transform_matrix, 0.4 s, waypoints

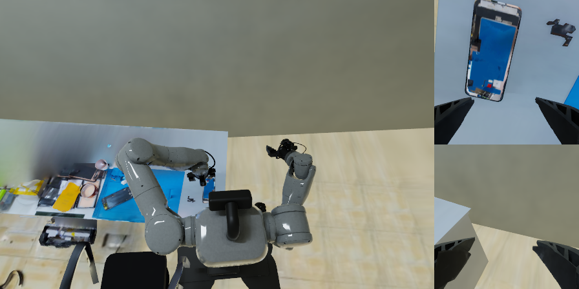R 463 -299 182, 78 23 -58, 26 -96 -3, 79. L 344 101 62, 6 -2 -100, -14 99 -2, 79. Camera -128 49 1276, 49 -3 -87, -6 -100 0
right matrix: 0.564 0.260 0.784 0.463 0.124 -0.965 0.232 -0.299 0.817 -0.034 -0.576 0.182; gripper: 0.079
left matrix: -0.988 -0.138 0.063 0.344 -0.139 0.990 -0.016 0.101 -0.060 -0.024 -0.998 0.062; gripper: 0.079

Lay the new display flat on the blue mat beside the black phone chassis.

left matrix: -0.998 0.064 0.005 0.296 0.064 0.998 -0.003 0.069 -0.006 -0.002 -1.000 0.035
